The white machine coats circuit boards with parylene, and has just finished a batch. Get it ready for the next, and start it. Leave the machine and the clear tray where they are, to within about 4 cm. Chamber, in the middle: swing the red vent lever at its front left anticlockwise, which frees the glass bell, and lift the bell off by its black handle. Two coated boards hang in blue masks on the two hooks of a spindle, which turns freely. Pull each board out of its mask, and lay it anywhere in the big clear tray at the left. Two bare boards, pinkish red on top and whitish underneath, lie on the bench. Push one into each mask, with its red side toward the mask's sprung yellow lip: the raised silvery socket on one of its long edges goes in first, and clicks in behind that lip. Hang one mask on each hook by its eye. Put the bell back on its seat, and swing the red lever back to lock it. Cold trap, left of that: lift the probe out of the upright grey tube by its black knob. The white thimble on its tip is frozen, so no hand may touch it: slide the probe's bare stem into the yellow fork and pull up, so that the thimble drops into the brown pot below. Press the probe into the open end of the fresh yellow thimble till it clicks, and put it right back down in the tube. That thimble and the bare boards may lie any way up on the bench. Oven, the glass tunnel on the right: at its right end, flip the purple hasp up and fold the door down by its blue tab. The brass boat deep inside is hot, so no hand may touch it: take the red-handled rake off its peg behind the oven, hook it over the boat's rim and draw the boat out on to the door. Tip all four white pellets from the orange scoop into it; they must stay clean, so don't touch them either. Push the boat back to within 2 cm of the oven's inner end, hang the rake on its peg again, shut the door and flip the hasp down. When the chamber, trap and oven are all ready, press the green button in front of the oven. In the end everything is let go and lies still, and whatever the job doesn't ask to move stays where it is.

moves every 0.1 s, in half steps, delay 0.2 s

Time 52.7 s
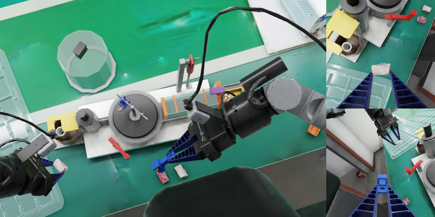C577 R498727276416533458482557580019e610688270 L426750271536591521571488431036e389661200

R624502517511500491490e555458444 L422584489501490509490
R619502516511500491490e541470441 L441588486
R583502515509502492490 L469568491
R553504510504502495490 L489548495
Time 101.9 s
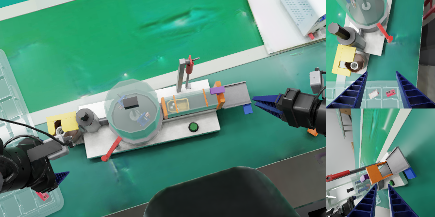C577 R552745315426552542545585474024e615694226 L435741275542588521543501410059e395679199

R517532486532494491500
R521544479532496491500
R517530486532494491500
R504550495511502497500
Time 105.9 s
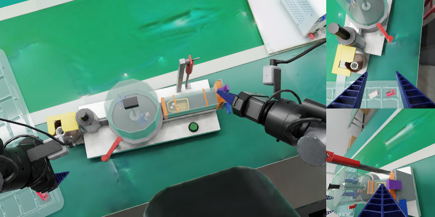C577 R528739320433550555568572516000e602706224 L435741275542588521543501410059e395679199

R499494489505506497500
R487496475509496490500
R472500460515486486500
R470518453531468468500
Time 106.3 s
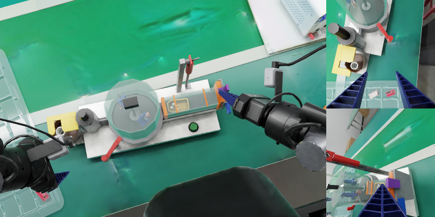C577 R528739319435551557570569518000e601705222 L435741275542588521543501410059e395679199

R470530449546452451500
R468536446550446446500
R466536446550446446500
R471546458528462448500
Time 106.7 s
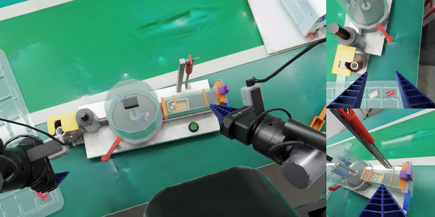C577 R523743311436554554576537553000e602704219 L435741275542588521543501410059e395679199

R475556467506478447500
R471556485486496452500
R475560494470510453500
R479544500476510468500
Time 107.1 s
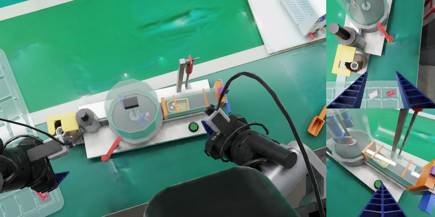C577 R519754303449571548567498574000e597708222 L435741275542588521543501410059e395679199

R483526501487504479500
R494516498493502489500e489504534
R494504498e508498521
R502504499
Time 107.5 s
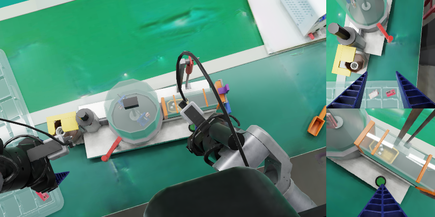C577 R516762302469586540571493570000e581717234 L435741275542588521543501410059e395679199

hold
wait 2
R500520500
R500536500
R505536497
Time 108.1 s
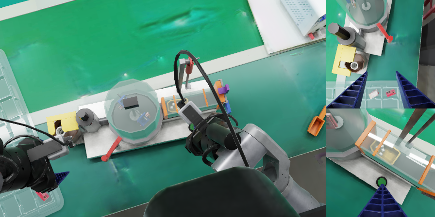C577 R515763303469587539570493571000e582717236 L435741275542588521543501410059e395679199

R505526497e520494510
R502518499e521494515
R502518501
R500512500
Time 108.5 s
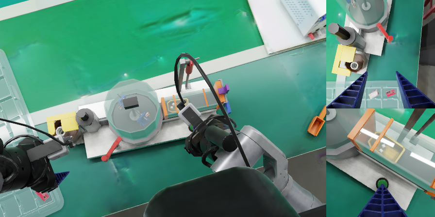C577 R515769303469587539571493570000e584716236 L435741275542588521543501410059e395679199

R506510495
R506510494
R506510494
R506488494
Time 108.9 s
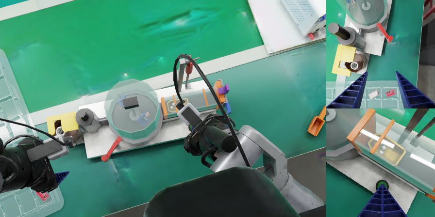C577 R515769303468586540570493571000e585716237 L435741275542588521543501410059e395679199

R506468494
R503444490506488508500
R504432487511478518500
R514452483509480517540e577464482
R510468486510482516540e568464483
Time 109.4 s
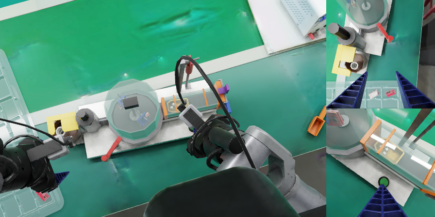C577 R515762301463585539566495575000e588714237 L435741275542588521543501410059e395679199

R509486492506490506529
R506496500502500501509
hold
hold
